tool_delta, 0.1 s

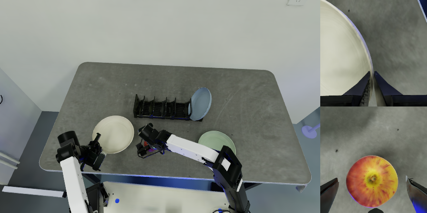R -33 898 367, -21 91 35, 85 -1 53, 87. L -262 828 303, 26 87 42, -46 49 -74, 4. Camera 959, 1 84 55, 100 -1 0

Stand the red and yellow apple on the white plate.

R499499517500499499501 L500500500500500500496
